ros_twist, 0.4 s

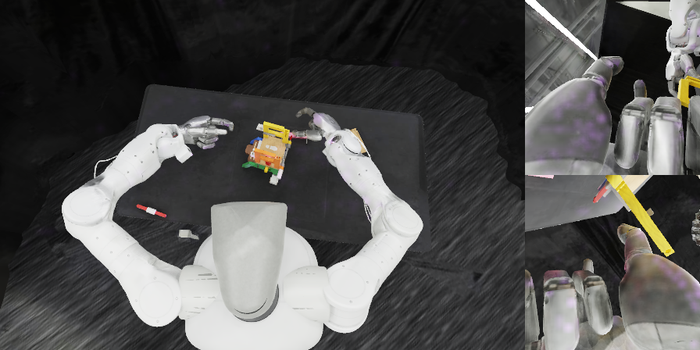R 590 -145 162, 20 75 -63, -97 22 -4, 57, tips -53 -63 201, -50 -132 202, -24 -78 98, -3 -82 92, 18 -87 80. L 485 100 333, -30 -92 24, 60 -37 -71, 30, tips -45 73 197, -45 111 197, -25 75 101, -5 78 96, 15 80 86. Camera 42 -27 1288, 30 1 -96, 2 -100 -1

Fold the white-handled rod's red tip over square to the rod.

right_twist: {linear: {x: 0.001, y: 0.002, z: -0.005}, angular: {x: 0.00, y: -0.02, z: -0.02}}
right_gripper: {position: 0.059}
right_thumb: {thumb_x: 0.000, thumb_y: 0.000, thumb_z: 0.000}
right_index: {index_x: 0.000, index_y: 0.000, index_z: 0.000}
right_middle: {middle_x: 0.000, middle_y: 0.000, middle_z: 0.000}
right_ring: {ring_x: 0.000, ring_y: 0.000, ring_z: 0.000}
right_little: {little_x: 0.000, little_y: 0.000, little_z: 0.000}
left_twist: {linear: {x: 0.000, y: 0.000, z: 0.000}, angular: {x: 0.00, y: 0.00, z: 0.00}}
left_gripper: {position: 0.032}
left_thumb: {thumb_x: 0.000, thumb_y: 0.000, thumb_z: 0.000}
left_index: {index_x: 0.000, index_y: 0.000, index_z: 0.000}
left_middle: {middle_x: 0.000, middle_y: 0.000, middle_z: 0.000}
left_ring: {ring_x: 0.000, ring_y: 0.000, ring_z: 0.000}
left_little: {little_x: 0.000, little_y: 0.000, little_z: 0.000}
